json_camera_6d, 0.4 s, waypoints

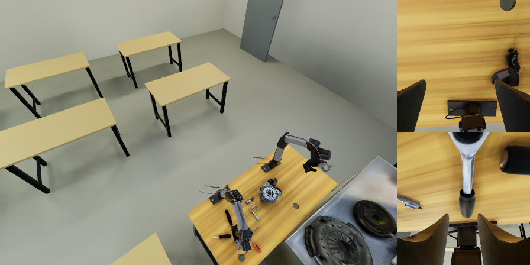R 280 741 1437, -6 42 90, -97 19 -16, 37. L 910 298 1493, 25 89 39, -86 39 -34, 87. Camera 1641, 0 -65 -76
{"right": {"position": [0.280, 0.741, 1.437], "rotation": [0.239, 0.885, -0.400, -0.969, 0.192, -0.156], "gripper": 0.037}, "left": {"position": [0.910, 0.298, 1.493], "rotation": [0.449, 0.250, -0.858, -0.858, 0.390, -0.335], "gripper": 0.087}}

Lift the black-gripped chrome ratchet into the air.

{"right": {"position": [0.274, 0.769, 1.478], "rotation": [0.258, 0.870, -0.421, -0.964, 0.208, -0.163], "gripper": 0.036}, "left": {"position": [0.910, 0.298, 1.493], "rotation": [0.449, 0.250, -0.858, -0.858, 0.390, -0.335], "gripper": 0.087}}
